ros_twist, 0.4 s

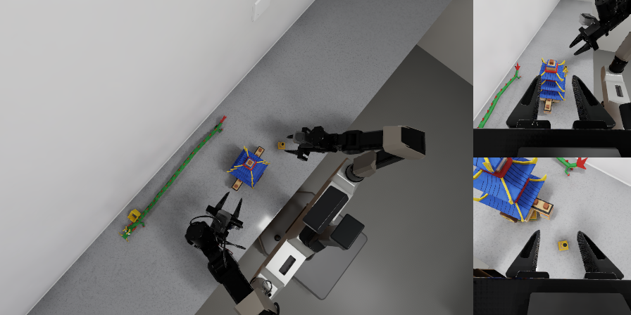R 302 -177 204, 66 38 -65, 50 -86 0, 55. L 318 133 365, 26 -93 -26, -96 -27 1, 45. Camera 294 142 1303, 11 -12 -99, -75 -67 0

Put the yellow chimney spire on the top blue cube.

right_twist: {linear: {x: 0.005, y: -0.064, z: -0.226}, angular: {x: 0.10, y: -0.08, z: 0.32}}
right_gripper: {position: 0.056}
left_twist: {linear: {x: 0.000, y: 0.000, z: 0.000}, angular: {x: 0.00, y: 0.00, z: 0.00}}
left_gripper: {position: 0.045}
